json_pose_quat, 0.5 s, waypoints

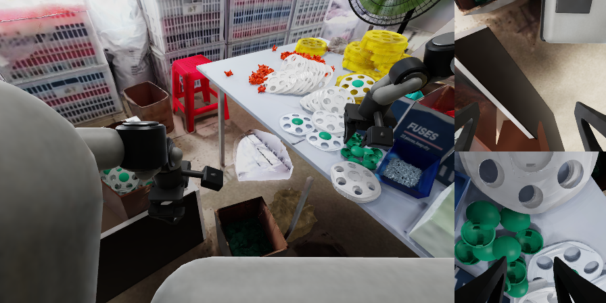R 495 -275 63, 1 0 -100, 21 98 0, 43. L 337 180 10, -3 0 -100, -100 -1 3, 89. Base. Camera 62 62 468, 70 0 -72, 0 -100 0
{"right": {"position": [0.495, -0.275, 0.063], "rotation": [0.003, 0.107, 0.994, 0.000], "gripper": 0.043}, "left": {"position": [0.337, 0.180, 0.010], "rotation": [0.012, 0.710, -0.704, -0.012], "gripper": 0.089}, "base": [0.000, 0.000, 0.000]}

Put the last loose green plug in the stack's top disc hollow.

{"right": {"position": [0.480, -0.280, 0.040], "rotation": [-0.003, 0.092, 0.996, -0.001], "gripper": 0.044}, "left": {"position": [0.338, 0.180, 0.010]}}
